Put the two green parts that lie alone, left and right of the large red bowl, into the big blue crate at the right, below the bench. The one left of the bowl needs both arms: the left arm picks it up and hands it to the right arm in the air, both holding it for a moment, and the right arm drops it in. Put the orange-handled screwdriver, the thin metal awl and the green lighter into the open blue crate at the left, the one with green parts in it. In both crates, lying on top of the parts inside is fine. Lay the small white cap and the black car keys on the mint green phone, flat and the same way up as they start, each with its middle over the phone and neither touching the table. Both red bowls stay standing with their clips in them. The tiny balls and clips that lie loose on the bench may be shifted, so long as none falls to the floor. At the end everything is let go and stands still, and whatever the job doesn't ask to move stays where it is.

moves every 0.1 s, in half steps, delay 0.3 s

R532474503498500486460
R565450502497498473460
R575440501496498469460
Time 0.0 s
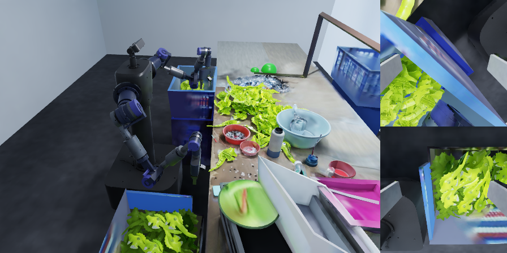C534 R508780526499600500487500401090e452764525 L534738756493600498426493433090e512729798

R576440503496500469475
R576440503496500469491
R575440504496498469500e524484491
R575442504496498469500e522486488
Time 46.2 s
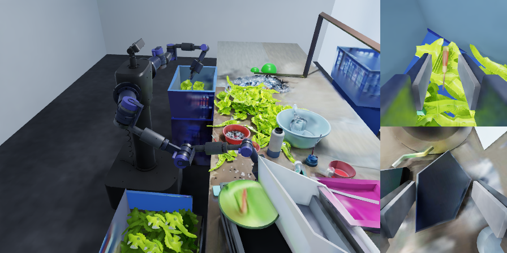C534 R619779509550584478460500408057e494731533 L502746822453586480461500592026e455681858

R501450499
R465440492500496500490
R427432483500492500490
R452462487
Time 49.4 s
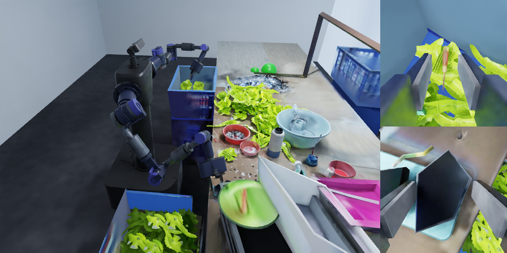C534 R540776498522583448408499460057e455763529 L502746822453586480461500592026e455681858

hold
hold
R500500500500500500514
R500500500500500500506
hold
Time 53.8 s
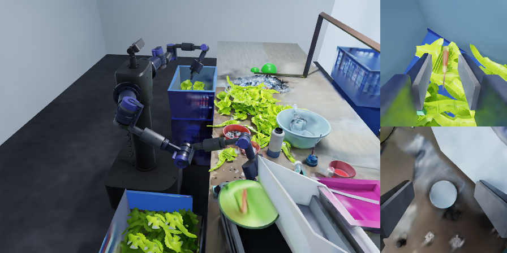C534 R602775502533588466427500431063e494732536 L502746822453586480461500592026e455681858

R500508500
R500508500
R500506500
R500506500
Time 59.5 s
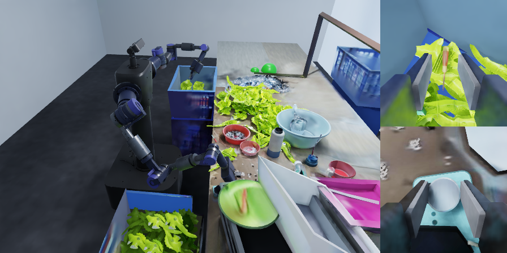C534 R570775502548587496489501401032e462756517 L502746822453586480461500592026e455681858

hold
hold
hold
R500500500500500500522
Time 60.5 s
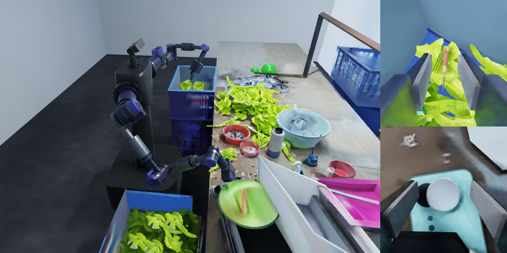C534 R570778502548588496489501401053e461757517 L502746822453586480461500592026e455681858

R500484500
R500470500
R501456501
R500450500
R500448500
R501470499
R503492500
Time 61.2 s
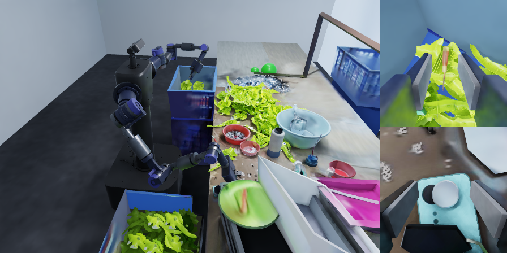C534 R570771503548588496490501401053e464755517 L502746822453586480461500592026e455681858

hold
hold
L506500495e504500499
L523502478503496497500e521498497
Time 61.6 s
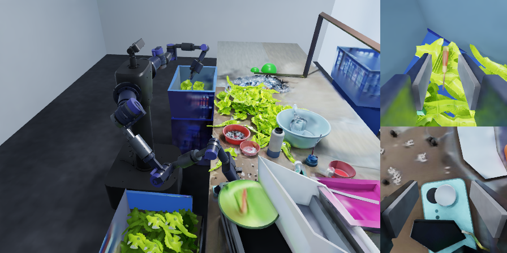C534 R570765503548587496490501401053e467753516 L502746822453586480461500592026e455681858

L547500454504494496500e543494490
L566498430505492493500e564492484
L580498410506490492500e579488476
L586494390506488492500e593484468
L588490372506488492500e601480458
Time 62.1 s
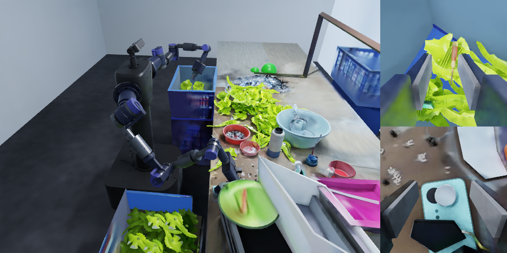C534 R570765503548587496489501401053e467753516 L509746815456588480457498590026e462680856

L585486356505486490500e605476449
L577480342505484490500e604470439
L566476335503484492500e602466430
L552476332502484493500e596464424
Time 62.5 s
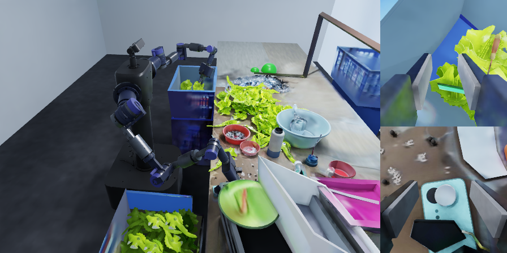C534 R570765503548587496489501401053e467753516 L528745790464591480447497584026e481676849

L534474337502484496500e585464421
L521474347500486497500e577464421
L511478359500486497500e562466426
L500482377500488497500e551468431
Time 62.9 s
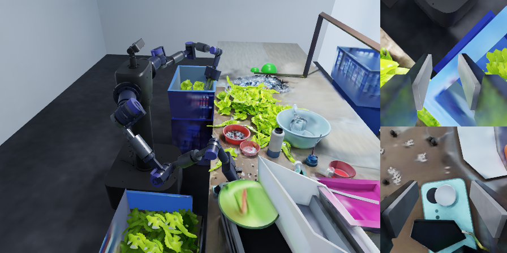C534 R570765503548587496489501401053e467753516 L541740755472594478434498576026e502669834

L494484399499492499500e539474442
L494488429500494500500e526480457
L496494460e515488472
L496498484e505496490
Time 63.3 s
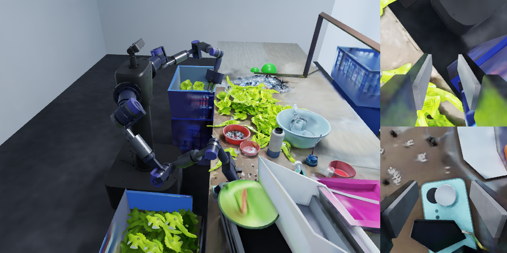C534 R570765503548587496489501401053e467753516 L543735726477594475427500568026e515663820

hold
hold
hold
hold
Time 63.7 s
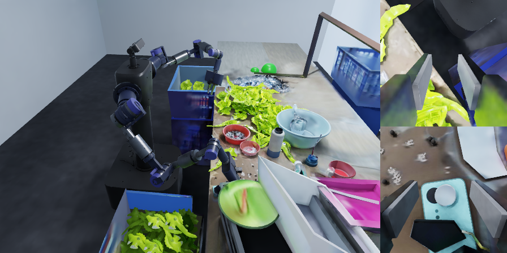C534 R570765503548587496489501401053e467753516 L542734719477594475426499567026e518660814

L502502490500496500500e503498494
L506510465501490504500e515492472
L508522430503482509500e530486442
L514534397504472510500e540482414
L515544372505464512500e544480388
L511556356508460512500e542480366
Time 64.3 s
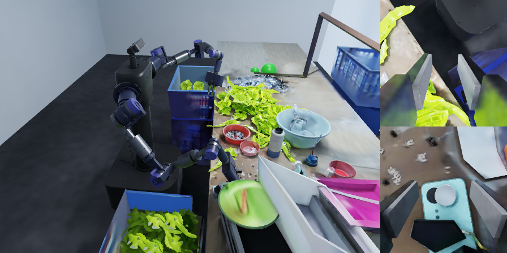C534 R570765503548587496489501401053e467753516 L543736713476594474422497562026e520659809

L509566342510458510500e535482347
L506572333510454507500e523484334
L506576336508452503500e509488331
L503574342506454500500e495494333
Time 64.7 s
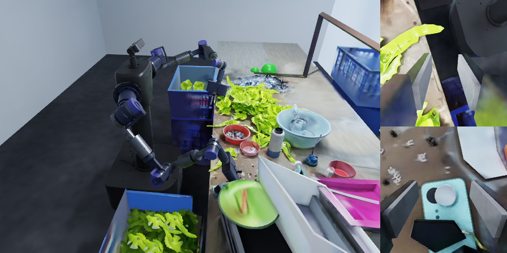C534 R570765503548587496489501401053e467753516 L546746684477593471407488536026e529655784

L501570349503456497500e482500339
L498562360502462496500e472506352
L495550377499468496500e465508371
L495538398497474494500e466508398
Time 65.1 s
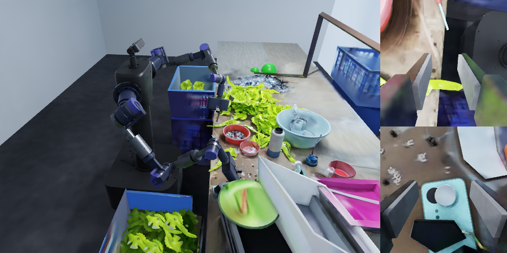C534 R570765503548587496489501401053e467753516 L548761650486594469401484498026e530653749

L494526426497482494500e472508428
L492514456497490497500e482504460
L495506483e494500484
hold
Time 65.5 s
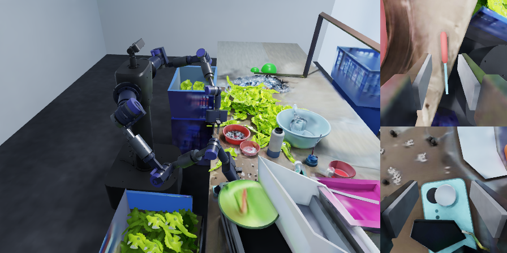C534 R570765503548587496489501401053e467753516 L548771625497594465404488475026e524654725

hold
hold
hold
L501516501e501508499
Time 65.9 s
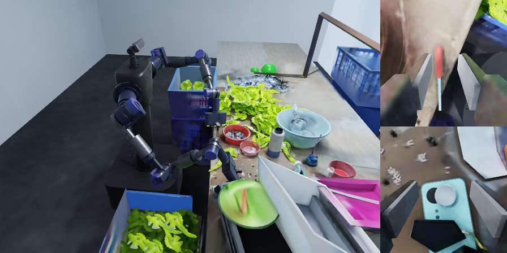C534 R570765503548587496489501401053e467753516 L547772621499593465405488472026e522655720

L506546503500496500500e503526492
L504552504e502530490
L500528503e502516496
L500508500
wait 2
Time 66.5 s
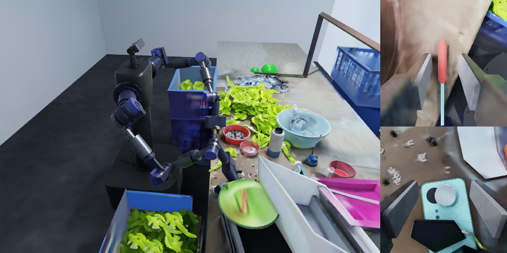C534 R570765503548587496489501401053e467753516 L548780622499593464406487470026e522659719

hold
L500500500500498500474
L500500500500498500474
L500500500500500500491
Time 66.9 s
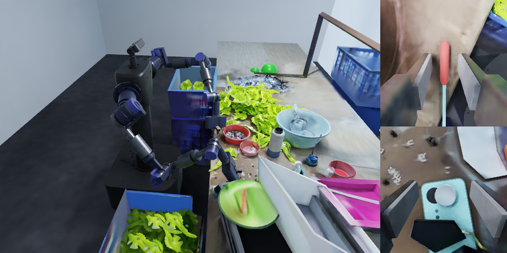C534 R570765503548587496489501401053e467753516 L548780622499593464406488469026e522660718

L500500500500500500492
L500500500500500500492
L499490501
L500480500
L503466500
L500454500
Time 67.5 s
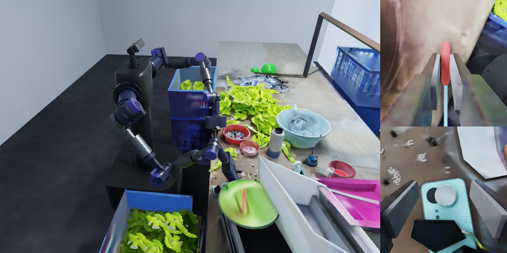C534 R570765503548587496489501401053e467753516 L548780622499593464406488469010e522659719

L501438499
L503428500
L503456500
L500488500
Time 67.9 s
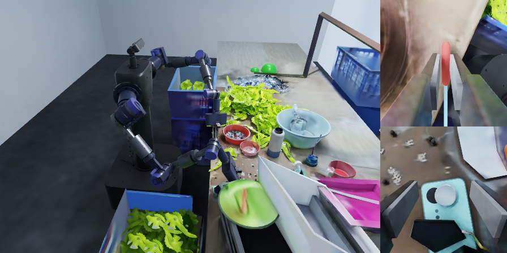C534 R570765503548587496489501401053e467753516 L548772621500593464405488470010e521654720

hold
hold
hold
L500500506e503500506
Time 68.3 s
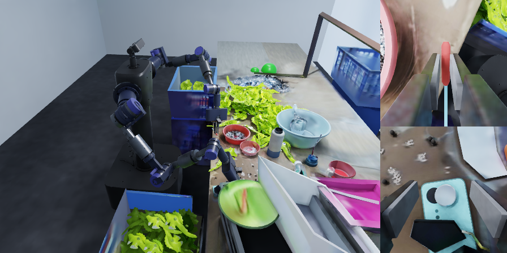C534 R570765503548587496489501401053e467753516 L548764621500593464405488470010e521649722

L494500522501504504492e512504522
L487500542501510510492e524510546
L481498564499516514492e533516571
L476492583498520515492e538520593
L472484599497524517492e538528615
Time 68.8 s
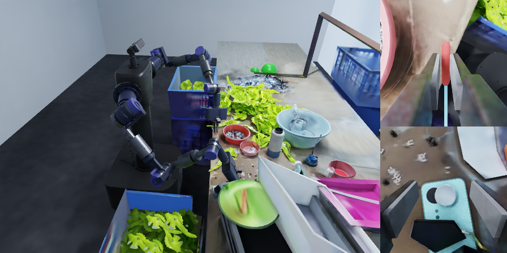C534 R570765503548587496489501401053e467753516 L547764625497593464405486472010e523650726

L469476613492530518492e533534633
L467468626487534518492e524540649
L466458640484534515492e511546665
L467452653480536511492e493550675
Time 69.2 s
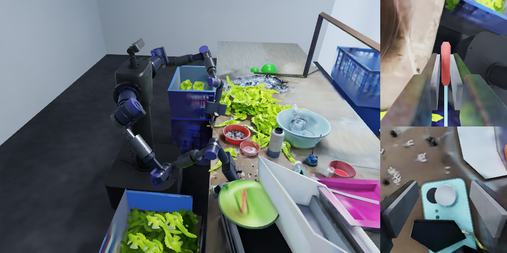C534 R570765503548587496489501401053e467753516 L541761644479591465404474490010e530655747

L470448664476538506492e475550682
L468448674476538501492e454550679
L466450684476536495492e433548677
L459456688475536491492e414544669
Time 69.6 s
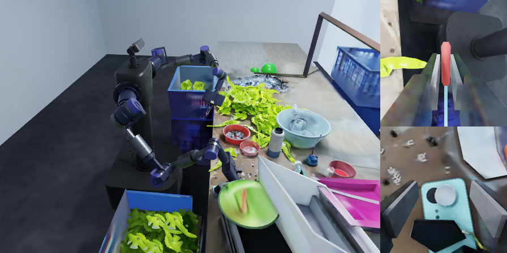C534 R570765503548587496489501401053e467753516 L533752675460583462409466522010e531665782

L456462688478534488492e397536656
L451466682482532484492e386528639
L444470680487530480492e375520624
L441476669491528481492e373514607
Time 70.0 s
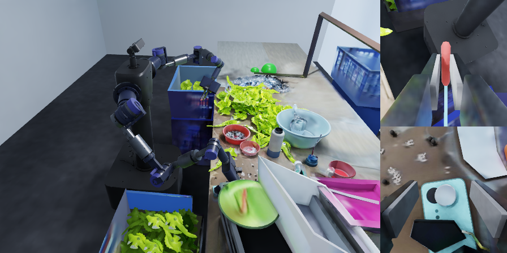C534 R570765503548587496489501401053e467753516 L524742714452578460419478554010e516674818

L439480652495524483492e379506585
L440482632499520484492e387500567
L446484613502518487492e400498551
L454488586503514489492e421498535
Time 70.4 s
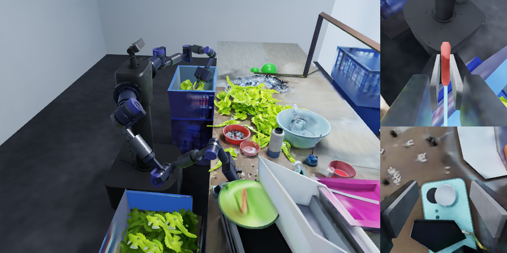C534 R570765503548587496489501401053e467753516 L512735752454581464433495574010e491679843

L464490561503510492492e440498523
L480494535502506496492e466498513
L494498511e488498505
hold
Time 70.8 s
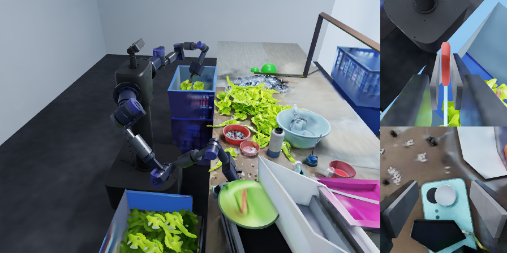C534 R570765503548587496489501401053e467753516 L500733774458586471443500582010e472678854

hold
hold
hold
L501512501e494498503
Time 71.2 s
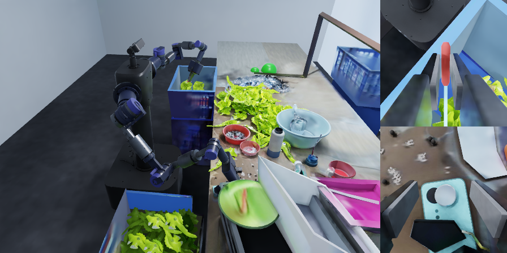C534 R570765503548587496489501401053e467753516 L499732777458586472445500583010e468678855

L505544509499496499492e481494506
L508584520497494497492e464486511
L504616540500496494492e456474511
L493636563505498490492e453462511
L481638586509504489492e453450508
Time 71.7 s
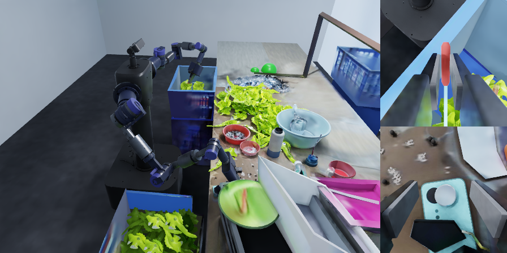C534 R570765503548587496489501401053e467753516 L500739778460587471444502583010e465677856

L471624601512508489492e465444503
L462602600513512491492e472444499
L463574586513512493492e483452497
L474542554509508497492e492470497
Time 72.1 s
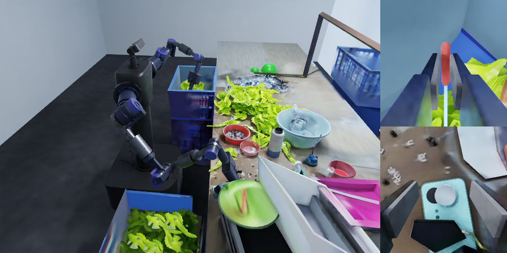C534 R570765503548587496489501401053e467753516 L499767792467591474446504584009e456669858

L486514521e496488498
L496502504
hold
hold
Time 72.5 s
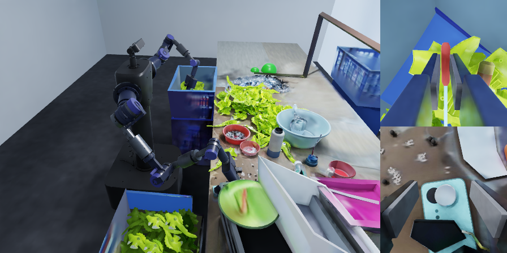C534 R570765503548587496489501401053e467753516 L493780807469594483452500588009e453661857

hold
L500498500500500500540
L500496500500500500540
L500488500500500500530
L500478500500500500508
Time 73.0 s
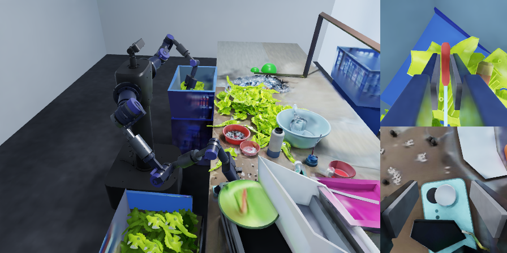C534 R570765503548587496489501401053e467753516 L492780807469594483452500588016e453660857

L500456500
L500436500
L500414500e468466497
L500396500e463464496
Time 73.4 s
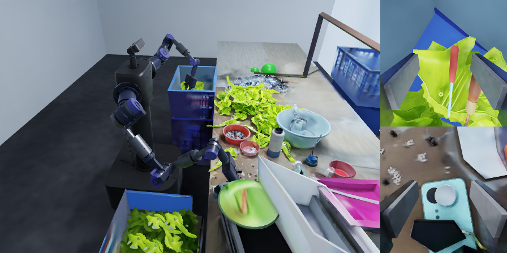C534 R570765503548587496489501401053e467753516 L493777808470594484452500588053e451659857

L501390501
L500392500
L500438500
L503486500
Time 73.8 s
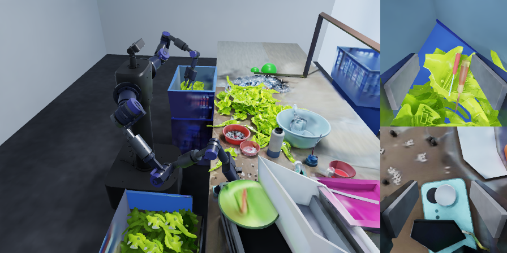C534 R570765503548587496489501401053e467753516 L492757807469594484453500588053e444654857

hold
hold
hold
R499500517499492501500e504498502
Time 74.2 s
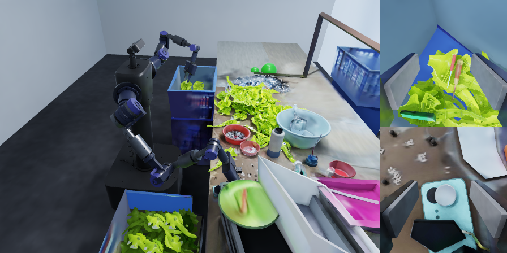C534 R570765503548587496489501401053e467753516 L492746808469594484453500588053e440653857

R499506564495472507500e511496506
R494512617494448514500e522492512
R482516654491428519500e529488517
R464518670488416522500e533484518
R447518664486412521500e533484518
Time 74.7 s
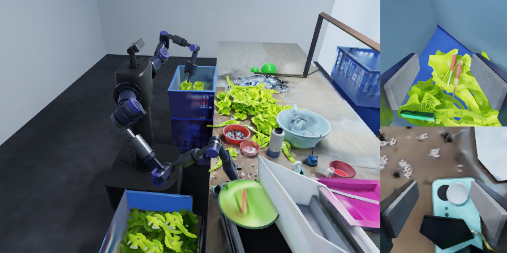C534 R569766512545589501505498400053e468752517 L492746808469594484453500588053e440653857

R437516641488414519500e530484518
R435514609489424521500e529484517
R445510576491442517500e524484511
R467504541494466508500e513492505
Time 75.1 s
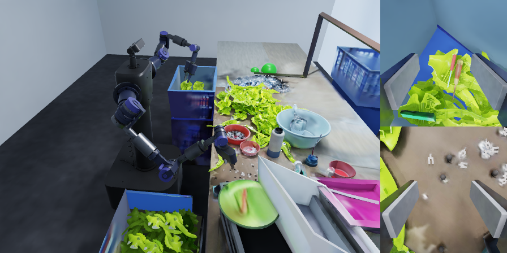C534 R560771546525596514564495424053e475749521 L492746808469594484453500588053e440653857

R488502514498488504500e504498502
hold
hold
hold
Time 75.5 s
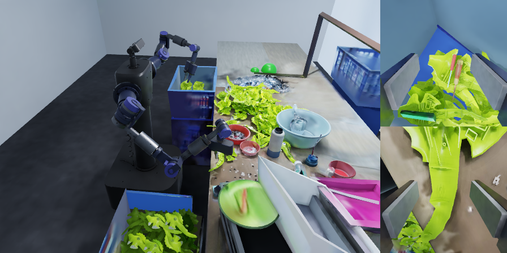C534 R550773561509598515588499452053e479746523 L492746808469594484453500588053e440653857

hold
R501518501e492508500
R501550501e476520498
R500556500e475522496
R497530500e486512497
R500506500
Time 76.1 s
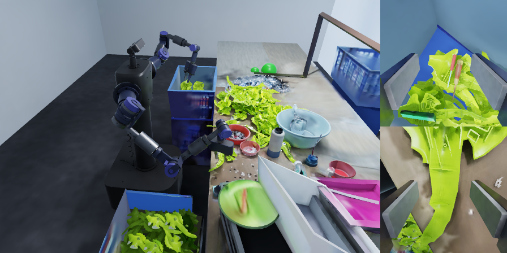C534 R551775561509598516588500453053e478747523 L492746808469594484453500588053e440653857

hold
hold
hold
hold
